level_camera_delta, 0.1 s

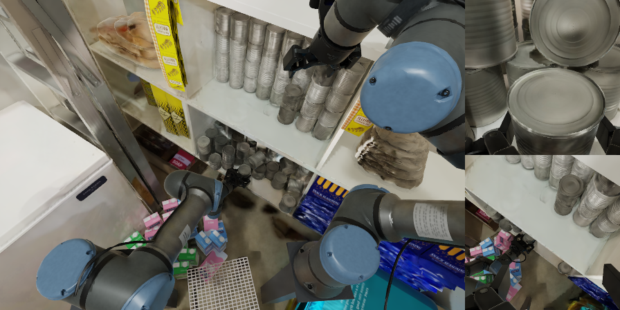R 198 344 486, 0 88 48, 100 -3 5, 88. L 115 1193 710, 59 37 72, 77 0 -64, 75. Camera 767, 3 82 57, 100 -4 0

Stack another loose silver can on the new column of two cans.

R500500500500500500501 L500500500500500500465
